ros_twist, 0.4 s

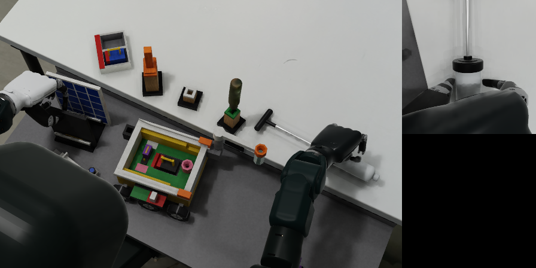R 620 -218 25, 23 5 -97, 97 -6 22, 39, tips -24 94 168, -30 155 193, -35 84 132, -58 91 125, -76 101 110. L 399 334 74, 20 -53 -82, 97 23 8, 11, tips 35 88 176, 44 138 192, 45 88 133, 67 94 123, 84 103 107. Camera 14 -225 1214, 38 21 -90, 49 -87 0

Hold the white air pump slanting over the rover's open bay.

right_twist: {linear: {x: 0.000, y: 0.001, z: -0.001}, angular: {x: 0.00, y: 0.00, z: -0.01}}
right_gripper: {position: 0.000}
right_thumb: {thumb_x: 0.000, thumb_y: 0.003, thumb_z: -0.001}
right_index: {index_x: -0.001, index_y: -0.005, index_z: 0.001}
right_middle: {middle_x: 0.000, middle_y: 0.000, middle_z: 0.000}
right_ring: {ring_x: 0.000, ring_y: 0.000, ring_z: 0.000}
right_little: {little_x: 0.000, little_y: 0.000, little_z: 0.000}
left_twist: {linear: {x: -0.003, y: 0.010, z: 0.018}, angular: {x: 0.00, y: -0.01, z: 0.00}}
left_gripper: {position: 0.031}
left_thumb: {thumb_x: -0.001, thumb_y: -0.011, thumb_z: 0.001}
left_index: {index_x: -0.002, index_y: 0.020, index_z: 0.002}
left_middle: {middle_x: 0.000, middle_y: 0.000, middle_z: 0.000}
left_ring: {ring_x: 0.000, ring_y: 0.000, ring_z: 0.000}
left_little: {little_x: 0.000, little_y: 0.000, little_z: 0.000}
